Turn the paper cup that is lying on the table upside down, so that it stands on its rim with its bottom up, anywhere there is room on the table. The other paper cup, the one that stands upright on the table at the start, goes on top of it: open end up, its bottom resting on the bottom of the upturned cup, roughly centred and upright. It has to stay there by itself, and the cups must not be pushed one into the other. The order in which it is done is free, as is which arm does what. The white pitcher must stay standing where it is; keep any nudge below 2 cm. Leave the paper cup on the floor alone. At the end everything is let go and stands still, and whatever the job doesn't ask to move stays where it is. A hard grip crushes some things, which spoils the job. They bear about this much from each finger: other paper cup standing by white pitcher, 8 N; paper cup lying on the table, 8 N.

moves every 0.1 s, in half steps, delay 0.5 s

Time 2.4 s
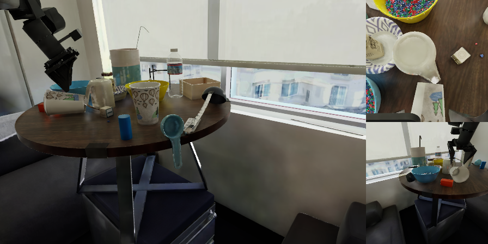C522 R403538430543587523529511405074

R496526492492502504500
R496526492492502504500
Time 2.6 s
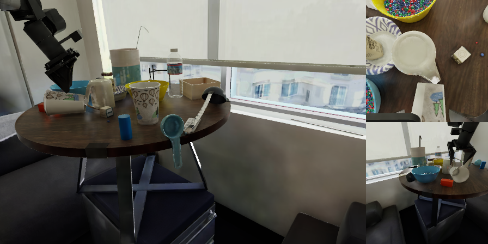C522 R403538430543587523528511405074

R496524492492502504500
R496518492494502504500
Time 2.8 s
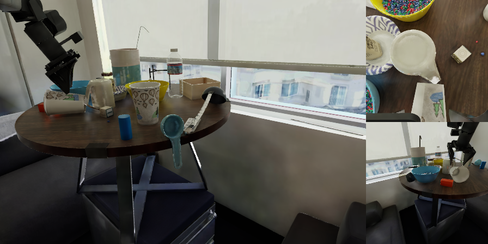C522 R403539430543588522528510405074

R496510492
R496502494
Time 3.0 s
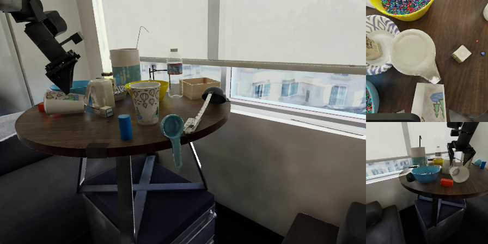C522 R403540430543588522528510404074

R498500495
hold
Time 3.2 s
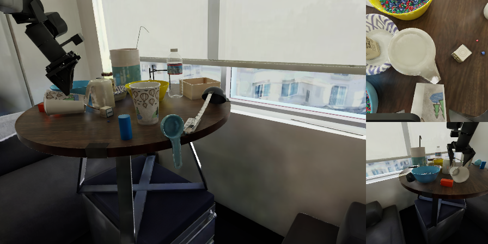C522 R403541430542588520527509404074

hold
hold
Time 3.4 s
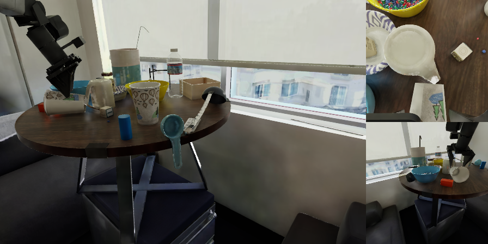C522 R402542430542589519527508404074

hold
R507514505498500499500
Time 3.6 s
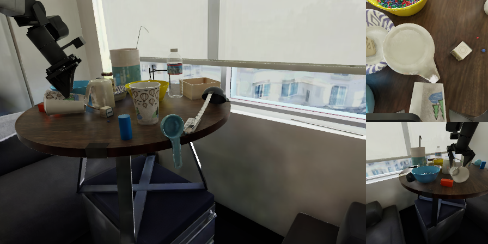C522 R402542429541589519527508404074

R512526508496502501500
R514528509
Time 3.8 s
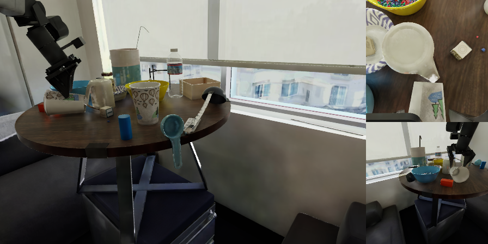C522 R402542429541589519527508404074

R515530512496502501500
R514520514498502499500
R513512517501502498500
R510508519
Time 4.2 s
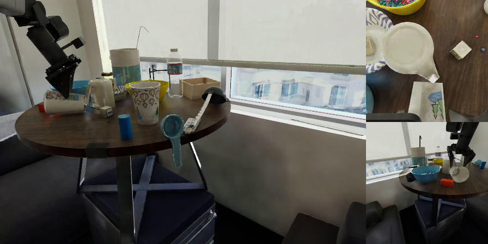C522 R403544429541590517526506404074

R512508515501500498500
R512510513501500498500
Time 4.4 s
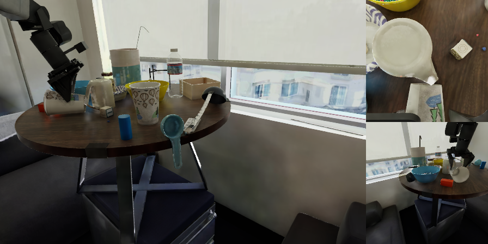C522 R403548428540591514525503403074

R512510513501502498500
R512512513500502500500
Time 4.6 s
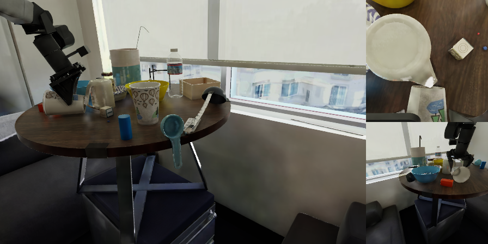C522 R404549429540591513525503403074

R510508514
R508502513
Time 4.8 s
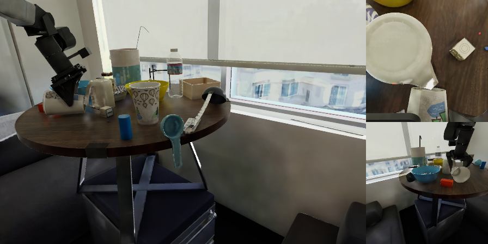C522 R404550429540591512525502403074

R504496512
R504496512
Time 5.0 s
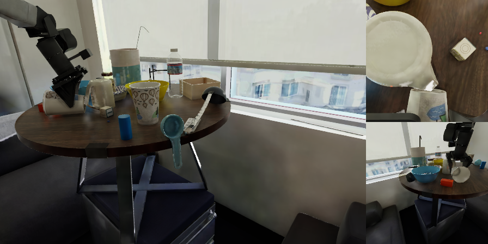C522 R405551428540591511524501403074

R504494512
R502496511
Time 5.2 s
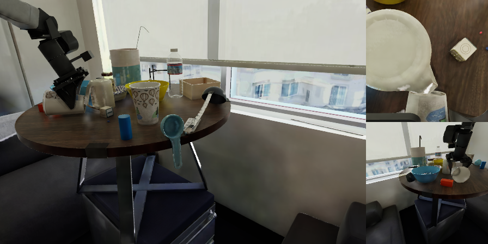C522 R405553429539591510524500403074

R501498509
R501500504
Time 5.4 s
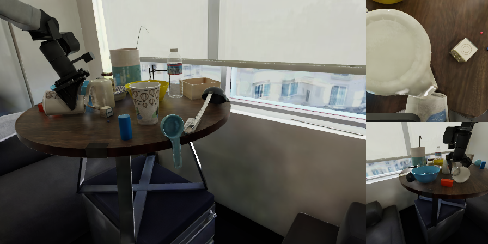C522 R406553429539591510523500403074

hold
hold
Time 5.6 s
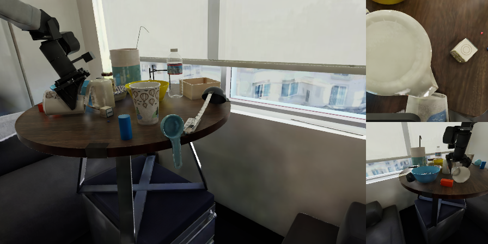C522 R406553429539591510523501403074

hold
hold
